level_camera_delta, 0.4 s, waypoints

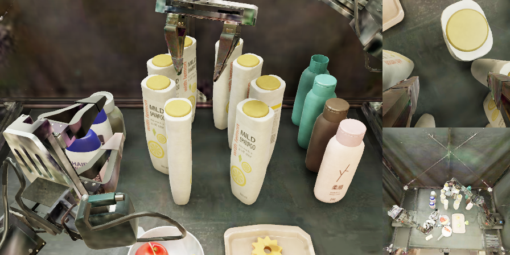R 9 317 495, -15 88 -45, -95 1 33, 52. L -104 292 343, 47 -6 88, -19 -98 4, 52. Camera 577, 0 66 75, 100 1 0

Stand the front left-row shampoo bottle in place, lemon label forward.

R472542477500500500501 L523500526500496498500
